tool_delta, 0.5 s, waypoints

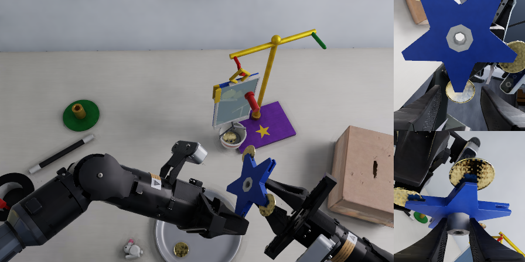R 97 550 183, -81 -12 58, 51 -65 56, 24. L 46 551 136, 84 53 -13, 42 -78 -46, 45. Camera 862, -1 88 47, 100 1 0

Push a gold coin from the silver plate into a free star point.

R500500500500500500488 L499500479500500500501
